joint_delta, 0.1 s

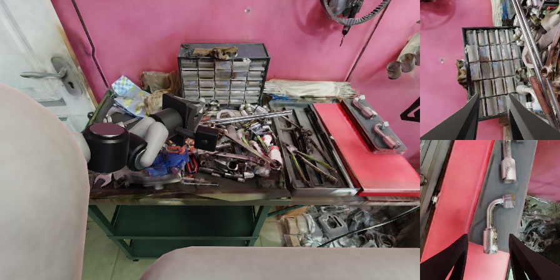R joints -65 87 -64 -92 74 34 -23, 487 -458 174, 56 15 -82, 23 -97 -2, 41. L joints -52 79 -77 -137 -28 17 11, 466 87 203, 78 -57 -25, -20 15 -97, 28. Torso joints 540. Base. Camera 65 61 505, 70 0 -71, 1 -100 0

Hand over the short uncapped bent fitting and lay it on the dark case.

done
